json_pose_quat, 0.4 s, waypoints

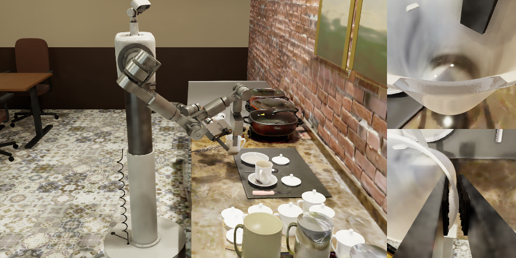R 508 -163 145, 1 12 -99, -11 -99 -12, 7. L 506 -124 114, 53 -67 -52, -78 -62 0, 94. Base. Head -25 49. Camera -21 -2005 922, 15 93 -34, 99 -16 0
{"right": {"position": [0.508, -0.163, 0.145], "rotation": [0.059, -0.997, 0.054, 0.000], "gripper": 0.007}, "left": {"position": [0.506, -0.124, 0.114], "rotation": [0.214, 0.785, -0.379, 0.440], "gripper": 0.094}, "base": [0.000, 0.000, 0.000], "head": [-0.437, 0.848]}

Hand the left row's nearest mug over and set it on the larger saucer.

{"right": {"position": [0.507, -0.163, 0.145], "gripper": 0.000}, "left": {"position": [0.508, -0.123, 0.115], "rotation": [0.213, 0.785, -0.380, 0.441], "gripper": 0.087}}
